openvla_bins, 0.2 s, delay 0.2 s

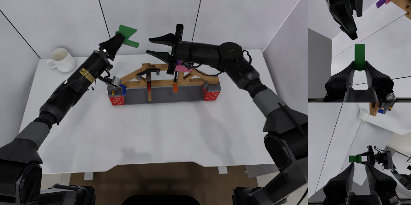R -5 -166 585, -95 -20 24, -21 98 1, 29. L -102 -185 581, 65 -75 11, -24 -7 97, 26. Camera 834, -2 -44 -90

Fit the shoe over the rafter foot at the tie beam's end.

123 126 130 128 128 128 60 128 128 128 128 128 128 0
